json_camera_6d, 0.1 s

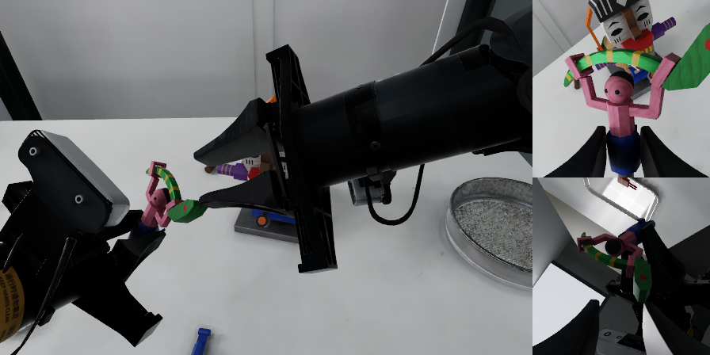R -38 1 285, -87 26 41, 12 93 -34, 28. L -120 52 350, 39 -15 91, 74 63 -21, 23. Camera 470, -1 -76 -65
{"right": {"position": [-0.038, 0.001, 0.285], "rotation": [0.471, 0.246, 0.847, 0.119, 0.934, -0.337], "gripper": 0.028}, "left": {"position": [-0.120, 0.052, 0.350], "rotation": [0.545, -0.761, -0.354, 0.745, 0.632, -0.213], "gripper": 0.023}}

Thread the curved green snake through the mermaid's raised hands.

{"right": {"position": [-0.004, 0.019, 0.291], "rotation": [0.575, 0.095, 0.813, 0.152, 0.963, -0.221], "gripper": 0.029}, "left": {"position": [-0.123, 0.047, 0.350], "rotation": [0.506, -0.792, -0.341, 0.777, 0.590, -0.219], "gripper": 0.000}}
